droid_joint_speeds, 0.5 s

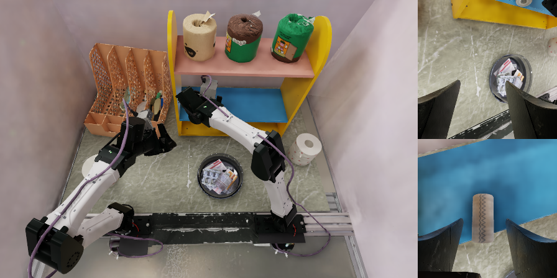R joints 46 123 114 -46 50 46, 440 -16 186, 82 -27 -51, -31 -95 1, 66. L joints -24 56 48 -28 9 -34, 257 145 195, 67 -45 -59, -11 -85 51, 69. Camera -175 24 944, 52 -5 -85, -2 -100 4

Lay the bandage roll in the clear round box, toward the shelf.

[-0.01, 0.01, -0.07, 0.09, 0.01, 0.00, 0.58, 0.00, 0.00, 0.00, 0.00, 0.00, 0.00, 0.25]
